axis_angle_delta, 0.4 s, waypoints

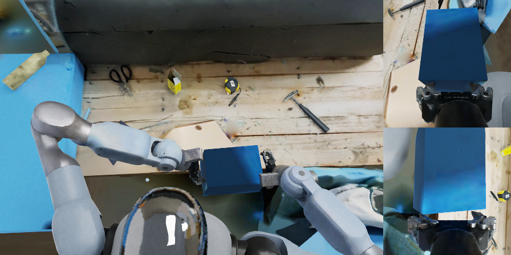R 337 -310 198, 38 15 -91, 90 18 40, 103. L 300 -80 199, 8 -45 -89, -99 -17 0, 88. Camera 26 -34 1364, 36 2 -93, 9 -100 1

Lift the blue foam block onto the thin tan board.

right position: 2.9 5.9 0.2; rotation: 0.44 0.06 0.90 4.7
left position: 3.0 2.8 0.9; rotation: -0.72 -0.15 0.68 2.8; gripper: 8.8
